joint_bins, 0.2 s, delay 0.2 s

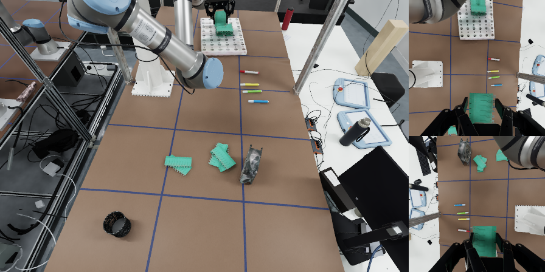R joints 47 -23 119 -145 117 145, 431 -87 490, 12 5 -99, -99 1 -12, 60. L joints -43 -166 -109 -39 -115 -152, 431 5 498, 13 -5 -99, 99 -1 13, 72. Camera 419 -1140 1004, -3 57 -82, 100 7 1

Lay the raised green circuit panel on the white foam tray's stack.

128 128 128 128 128 128 76 128 129 128 126 128 126 210
